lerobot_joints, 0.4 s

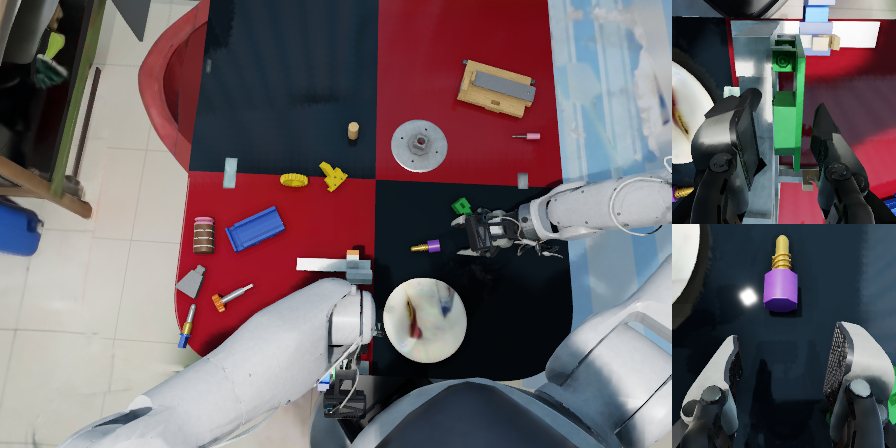R joints 72 -16 -136 -106 -45 -9 -35, 221 -357 50, 40 63 -67, 85 -53 1, 56. L joints -32 -94 35 -105 120 -37 49, 208 4 151, -22 16 -96, 65 76 -3, 31. Camera 253 -33 994, 17 -14 -97, -64 -77 0
{"right_j1.pos": 71.9, "right_j2.pos": -16.4, "right_j3.pos": -136.0, "right_j4.pos": -105.9, "right_j5.pos": -44.5, "right_j6.pos": -9.5, "right_j7.pos": -34.7, "right_grip.pos": 46, "left_j1.pos": -31.8, "left_j2.pos": -93.9, "left_j3.pos": 34.8, "left_j4.pos": -104.9, "left_j5.pos": 119.9, "left_j6.pos": -36.8, "left_j7.pos": 48.5, "left_grip.pos": 25}

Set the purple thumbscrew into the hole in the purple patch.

{"right_j1.pos": 71.2, "right_j2.pos": -9.7, "right_j3.pos": -131.2, "right_j4.pos": -106.3, "right_j5.pos": -45.7, "right_j6.pos": -9.3, "right_j7.pos": -27.2, "right_grip.pos": 40, "left_j1.pos": -31.8, "left_j2.pos": -93.8, "left_j3.pos": 34.8, "left_j4.pos": -104.9, "left_j5.pos": 119.9, "left_j6.pos": -36.8, "left_j7.pos": 48.5, "left_grip.pos": 26}
